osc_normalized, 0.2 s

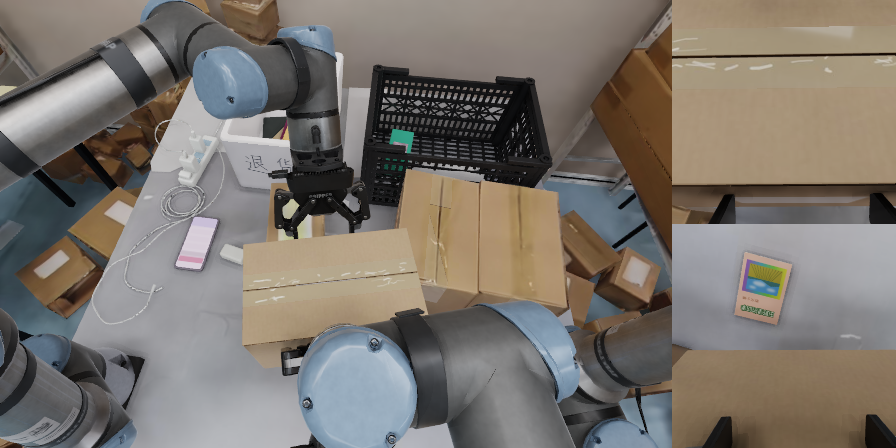R 79 -33 350, 29 7 -95, -26 96 -1, 87. L 239 12 352, -54 -15 -83, -26 97 0, 88. Camera -42 -47 902, 51 7 -86, 14 -99 0

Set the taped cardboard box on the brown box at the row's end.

[0.033, -0.061, 0.003, 0.000, 0.001, 0.042, -0.99, 0.025, -0.036, 0.003, 0.003, 0.001, 0.043, -1.00]
